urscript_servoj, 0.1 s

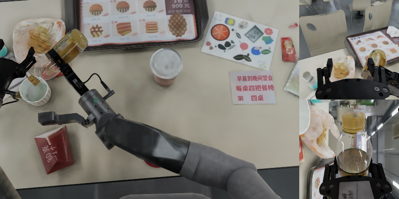R joints 29 -4 -69 -78 -65 31 6, 474 246 142, 80 60 -8, 8 3 100, 55. L joints 4 15 -30 -125 -4 48 -47, 466 321 244, 93 -28 -26, -29 -96 -2, 70. Camera 113 17 1078, 25 -1 -97, -5 -100 0
servoj([0.5008, -0.0711, -1.2086, -1.3671, -1.1369, 0.5351, 0.1131]) # right
rq_move(55) # right
servoj([0.0723, 0.2574, -0.5236, -2.1817, -0.0724, 0.8451, -0.8142]) # left
rq_move(0) # left

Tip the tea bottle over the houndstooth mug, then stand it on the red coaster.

servoj([0.5645, -0.0784, -1.2815, -1.3283, -1.1139, 0.5753, 0.0994]) # right
rq_move(96) # right
